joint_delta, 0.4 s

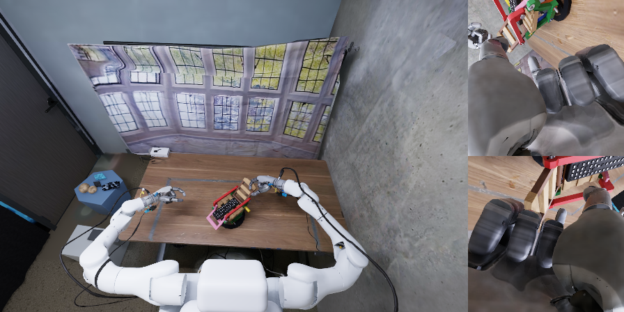R joints -20 -69 -37 -116 22 -7 37, 515 -101 276, -28 53 -80, -96 -20 20, 36, tips -55 -146 233, -51 -189 233, -23 -147 130, -4 -151 127, 16 -156 123. L joints 21 87 66 -84 -64 -30 -37, 480 303 238, -28 -89 -37, 89 -10 -44, 37, tips -71 143 224, -69 189 224, -30 149 127, -9 149 125, 11 154 120. Camera -87 5 1293, 65 0 -76, 2 -100 1

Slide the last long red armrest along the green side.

R574632437616367660571502t500500500i500500500r500500500 L500500500500500500500503t500500500i500499500
